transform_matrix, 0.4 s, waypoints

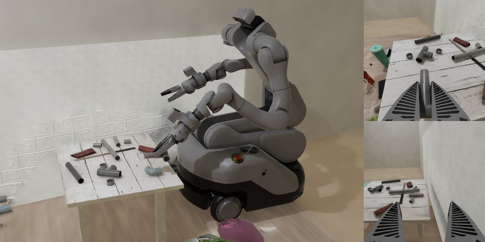R 337 -263 207, 93 -1 -37, -2 -100 -2, 119. L 533 191 98, 72 -15 -67, -21 -98 -1, 27. Camera 987 1742 835, -33 -88 -34, -94 35 0
right matrix: 0.368 -0.015 0.930 0.337 -0.026 -1.000 -0.006 -0.263 0.930 -0.022 -0.368 0.207; gripper: 0.119
left matrix: 0.659 -0.211 0.722 0.533 -0.147 -0.977 -0.152 0.191 0.738 -0.006 -0.675 0.098; gripper: 0.027

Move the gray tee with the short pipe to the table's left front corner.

left matrix: 0.674 0.081 0.734 0.512 0.058 -0.997 0.056 0.266 0.736 0.005 -0.677 0.057; gripper: 0.020
